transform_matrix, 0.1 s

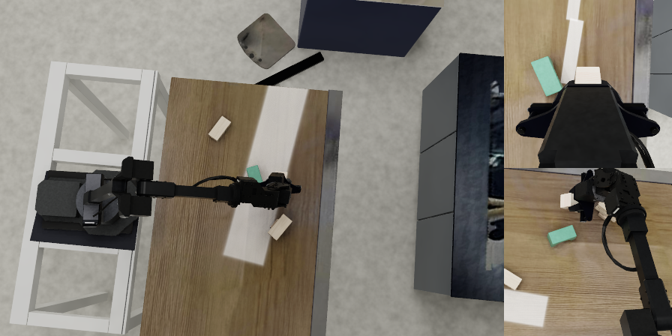R 413 65 93, 14 32 -93, 99 -3 14, 28. Camera 359 -109 1347, -1 16 -99, 100 6 0
matrix: -0.020 0.990 0.143 0.413 0.945 -0.028 0.325 0.065 0.325 0.142 -0.935 0.093; gripper: 0.028

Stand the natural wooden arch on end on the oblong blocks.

matrix: 0.119 0.957 0.266 0.419 0.815 -0.247 0.525 0.029 0.568 0.155 -0.808 0.111; gripper: 0.000
